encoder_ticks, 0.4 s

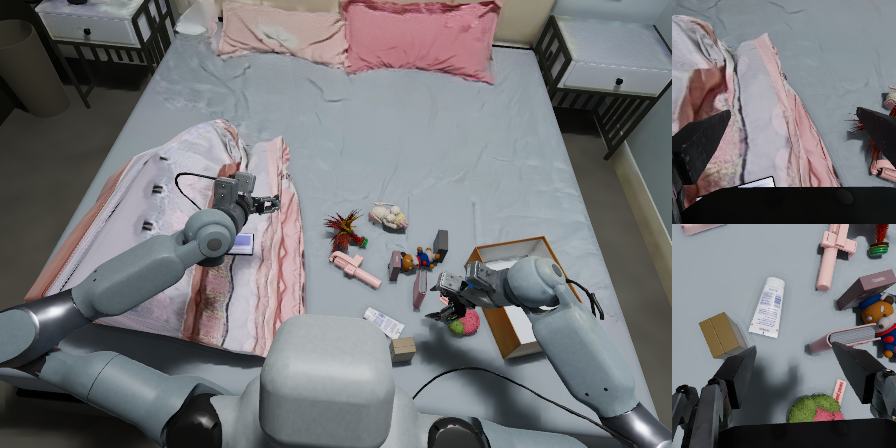R joints -141 1 124 122 39 -41 -74, 342 -229 159, 18 48 -86, 97 -21 9, 70. L joints 112 21 -100 -123 -139 30 -56, 551 226 286, 82 -8 -57, -11 -99 -1, 101. Camera -95 -9 1115, 56 3 -83, 8 -100 2
448,2059,3458,3440,2490,1576,1211,70,3321,2284,912,643,467,2389,1410,101

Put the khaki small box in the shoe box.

549,1970,3342,3463,2422,1575,1112,69,3321,2284,912,643,467,2389,1410,101
